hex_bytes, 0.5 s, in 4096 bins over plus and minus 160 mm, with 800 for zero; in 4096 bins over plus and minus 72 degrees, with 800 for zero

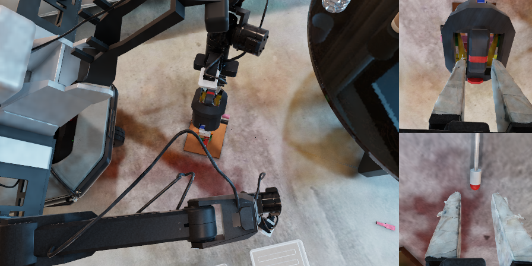R 131 934 48, 9 100 -4, -51 1 -86, 28. L 34 657 367, -8 94 -32, -97 0 23, 29. Camera 987, 0 94 33, 100 0 0

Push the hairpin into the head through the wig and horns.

7D981B9C37F87D67FBBB4800800800800800800B9F
